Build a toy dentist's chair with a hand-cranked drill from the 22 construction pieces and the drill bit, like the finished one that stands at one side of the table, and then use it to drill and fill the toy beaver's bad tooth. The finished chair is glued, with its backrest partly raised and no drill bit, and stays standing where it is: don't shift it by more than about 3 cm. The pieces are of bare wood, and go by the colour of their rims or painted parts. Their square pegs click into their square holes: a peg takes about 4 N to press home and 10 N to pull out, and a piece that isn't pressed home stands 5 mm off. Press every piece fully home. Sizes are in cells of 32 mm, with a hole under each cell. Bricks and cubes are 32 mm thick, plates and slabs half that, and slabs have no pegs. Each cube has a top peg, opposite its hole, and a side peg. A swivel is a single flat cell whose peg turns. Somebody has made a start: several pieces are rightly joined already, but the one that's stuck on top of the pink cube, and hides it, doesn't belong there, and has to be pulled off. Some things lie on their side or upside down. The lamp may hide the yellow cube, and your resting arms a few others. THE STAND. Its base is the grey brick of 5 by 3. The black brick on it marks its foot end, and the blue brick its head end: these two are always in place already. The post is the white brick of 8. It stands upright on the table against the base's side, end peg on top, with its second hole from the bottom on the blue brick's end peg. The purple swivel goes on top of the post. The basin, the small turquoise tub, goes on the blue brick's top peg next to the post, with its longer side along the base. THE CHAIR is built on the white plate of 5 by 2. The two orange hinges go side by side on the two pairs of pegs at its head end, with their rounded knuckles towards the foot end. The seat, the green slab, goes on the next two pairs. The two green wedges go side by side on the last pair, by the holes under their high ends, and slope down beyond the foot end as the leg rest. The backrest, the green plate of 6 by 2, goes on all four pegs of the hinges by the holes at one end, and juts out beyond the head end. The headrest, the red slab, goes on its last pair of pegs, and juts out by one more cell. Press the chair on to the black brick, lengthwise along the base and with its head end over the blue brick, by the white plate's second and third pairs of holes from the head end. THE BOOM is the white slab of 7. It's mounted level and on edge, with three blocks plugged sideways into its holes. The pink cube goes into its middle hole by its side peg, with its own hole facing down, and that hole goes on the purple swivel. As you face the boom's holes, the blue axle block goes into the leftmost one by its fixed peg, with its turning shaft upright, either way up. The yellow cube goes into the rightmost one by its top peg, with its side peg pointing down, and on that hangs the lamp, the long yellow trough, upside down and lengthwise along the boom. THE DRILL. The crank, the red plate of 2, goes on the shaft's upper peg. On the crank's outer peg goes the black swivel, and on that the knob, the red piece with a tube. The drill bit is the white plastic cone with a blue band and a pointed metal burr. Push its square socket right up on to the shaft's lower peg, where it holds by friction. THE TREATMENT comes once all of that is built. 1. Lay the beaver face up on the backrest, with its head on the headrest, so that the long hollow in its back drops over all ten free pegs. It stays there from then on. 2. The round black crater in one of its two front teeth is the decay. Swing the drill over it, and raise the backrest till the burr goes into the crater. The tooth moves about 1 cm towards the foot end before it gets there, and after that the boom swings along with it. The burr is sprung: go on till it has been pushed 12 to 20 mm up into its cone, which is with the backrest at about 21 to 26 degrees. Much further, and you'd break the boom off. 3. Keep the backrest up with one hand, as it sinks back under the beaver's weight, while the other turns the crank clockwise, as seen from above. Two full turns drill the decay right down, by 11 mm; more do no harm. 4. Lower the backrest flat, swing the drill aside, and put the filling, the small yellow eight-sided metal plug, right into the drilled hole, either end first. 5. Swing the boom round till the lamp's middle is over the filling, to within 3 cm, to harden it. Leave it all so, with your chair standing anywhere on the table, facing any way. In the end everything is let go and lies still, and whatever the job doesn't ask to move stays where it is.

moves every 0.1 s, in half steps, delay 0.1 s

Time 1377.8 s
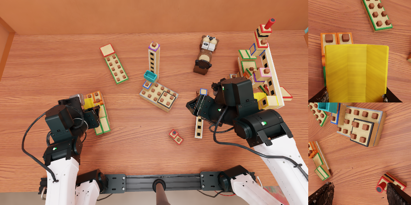C570 R533648301451578537577559477052 L442669308512566574595471511042

R441482520474508528500 L572486526511506461490
R437482519472508527500 L579486525510508459490
R442482518477506526500 L572486520509508463490
R442486516473508525500 L575486512505510462490
